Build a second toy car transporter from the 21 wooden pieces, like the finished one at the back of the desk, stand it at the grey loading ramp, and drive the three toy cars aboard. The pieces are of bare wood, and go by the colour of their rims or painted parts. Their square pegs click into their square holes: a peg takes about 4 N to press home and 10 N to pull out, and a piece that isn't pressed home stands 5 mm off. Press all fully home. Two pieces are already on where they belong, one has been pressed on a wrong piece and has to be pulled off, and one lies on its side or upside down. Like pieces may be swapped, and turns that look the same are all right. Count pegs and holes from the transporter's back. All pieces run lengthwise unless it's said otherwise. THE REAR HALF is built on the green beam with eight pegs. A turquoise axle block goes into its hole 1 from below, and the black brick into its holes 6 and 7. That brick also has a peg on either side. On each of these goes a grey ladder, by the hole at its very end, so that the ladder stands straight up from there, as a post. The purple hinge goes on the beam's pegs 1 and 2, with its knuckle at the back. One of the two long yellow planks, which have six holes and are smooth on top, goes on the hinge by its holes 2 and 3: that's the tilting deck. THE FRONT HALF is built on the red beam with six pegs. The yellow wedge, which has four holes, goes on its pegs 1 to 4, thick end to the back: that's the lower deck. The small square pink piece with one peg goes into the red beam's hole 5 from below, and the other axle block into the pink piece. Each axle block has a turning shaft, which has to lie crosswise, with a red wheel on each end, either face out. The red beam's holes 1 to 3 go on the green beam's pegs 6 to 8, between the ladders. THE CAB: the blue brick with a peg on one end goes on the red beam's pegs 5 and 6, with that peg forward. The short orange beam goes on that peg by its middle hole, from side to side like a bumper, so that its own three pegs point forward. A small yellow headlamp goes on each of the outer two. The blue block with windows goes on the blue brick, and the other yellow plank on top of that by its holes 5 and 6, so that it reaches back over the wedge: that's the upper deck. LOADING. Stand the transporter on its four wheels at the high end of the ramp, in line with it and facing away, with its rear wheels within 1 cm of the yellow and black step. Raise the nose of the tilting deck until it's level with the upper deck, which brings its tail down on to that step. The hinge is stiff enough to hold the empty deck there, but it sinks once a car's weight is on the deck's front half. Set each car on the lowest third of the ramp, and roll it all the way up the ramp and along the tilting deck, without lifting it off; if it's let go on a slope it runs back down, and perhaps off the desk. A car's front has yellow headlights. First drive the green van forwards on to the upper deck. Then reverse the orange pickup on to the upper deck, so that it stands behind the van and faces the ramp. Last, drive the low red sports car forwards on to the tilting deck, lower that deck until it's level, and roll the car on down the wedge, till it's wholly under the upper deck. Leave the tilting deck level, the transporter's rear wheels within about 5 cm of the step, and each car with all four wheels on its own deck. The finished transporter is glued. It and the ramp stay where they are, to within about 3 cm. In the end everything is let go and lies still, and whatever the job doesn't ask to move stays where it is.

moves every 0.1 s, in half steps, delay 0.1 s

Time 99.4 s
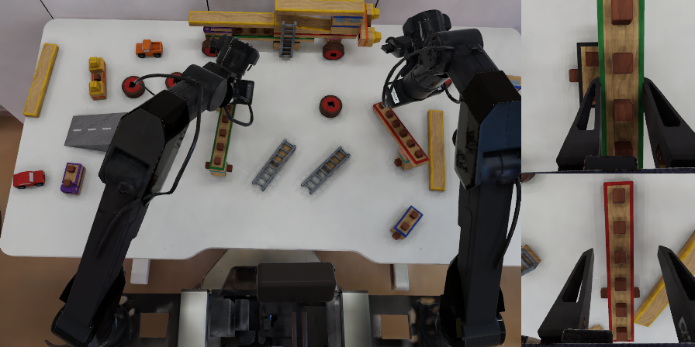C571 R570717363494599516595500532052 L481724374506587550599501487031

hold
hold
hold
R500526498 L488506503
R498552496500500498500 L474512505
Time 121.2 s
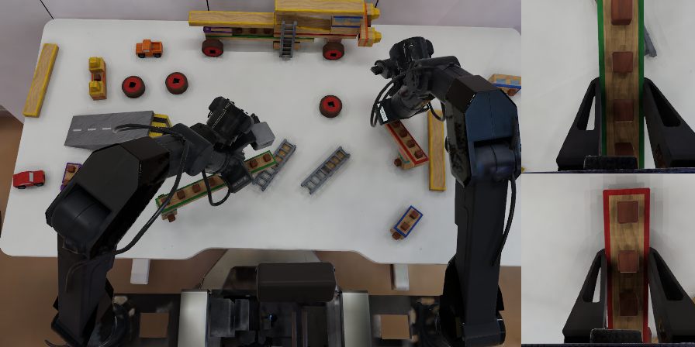C571 R570735362495599516594500533031 L491722324536592515545497411031

L540478452515536485490
L538482452515536485490
L538488452513536485490
L538490458513534485490
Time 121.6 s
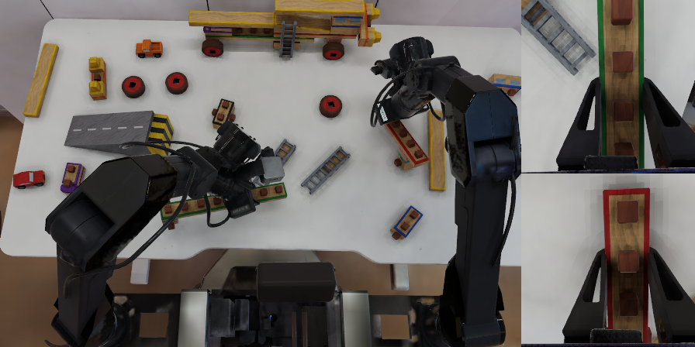C571 R570735362495599516594500533031 L496725311543590505521496402031

L531484477513522487490
L527490489513514489490
L526494497513512487490
L526496497513512487490
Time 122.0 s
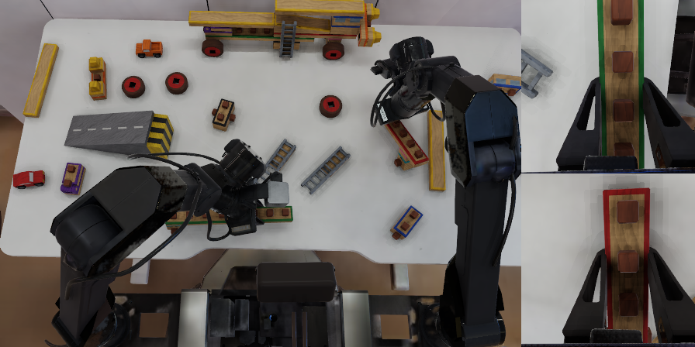C571 R570735362495599516594500533031 L499729302546589499505496400031

L524494501513510489490
L524486507513506489490
L521484515511502488490
L519484521511502488490
